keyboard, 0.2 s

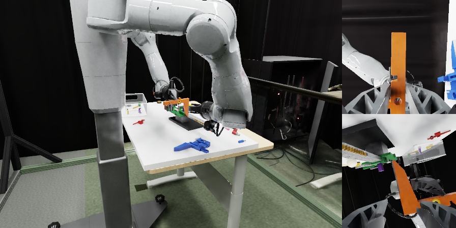R 104 279 920, -45 20 87, -89 -22 -40, 38. L 24 260 954, 22 4 -97, -2 100 3, 16. Camera 422, 0 32 95, 100 0 0

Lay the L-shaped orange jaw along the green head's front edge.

R> a6 w10 i11 q2 l6 L> r2 k2 l1 x16
